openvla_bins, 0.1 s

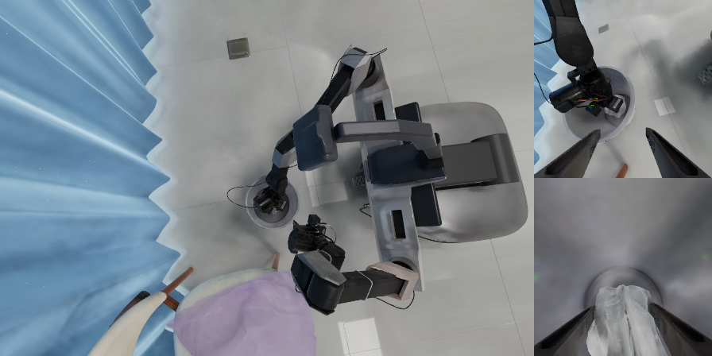R 18 127 1187, -14 39 91, -88 -47 7, 61. L 131 167 950, -21 -27 94, 97 4 23, 54. Camera 1298, 0 -15 -99

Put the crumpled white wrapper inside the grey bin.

128 128 129 127 127 128 233 128 128 128 128 128 128 149
